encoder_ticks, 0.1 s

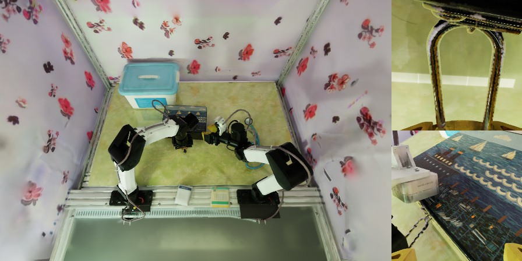R joints 26 84 24 43 -29 7, 304 -63 131, 53 81 -26, 77 -58 -26, 48. L joints -44 107 75 -52 1 -51, 254 53 45, 3 -7 -100, 12 -99 8, 29. Camera -165 -3 950, 50 -1 -87, -1 -100 0
2349,3006,2319,2539,1716,2123,48,1549,3271,2899,1452,2064,1467,29

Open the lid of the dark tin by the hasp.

2276,3107,2464,2369,1473,1895,52,1546,3290,2914,1458,2023,1462,16
